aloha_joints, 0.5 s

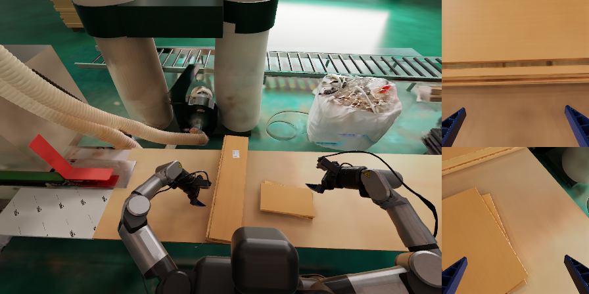R joints 58 -116 -77 -87 49 -63 37, 467 -348 243, 52 40 -76, 77 -60 21, 102. L joints 82 151 76 -71 -31 -65 2, 442 180 53, -5 -56 -83, -99 10 -1, 102. Camera -48 62 1046, 65 4 -76, 4 -100 -1
[1.429, 2.635, 1.327, -1.246, -0.541, -1.130, 0.037, 1.00, 1.020, -2.018, -1.345, -1.525, 0.849, -1.096, 0.654, 1.00]

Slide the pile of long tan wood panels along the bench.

[1.429, 2.635, 1.327, -1.246, -0.541, -1.130, 0.037, 1.00, 1.319, -2.487, -1.409, -1.656, 0.799, -0.807, 0.590, 1.00]
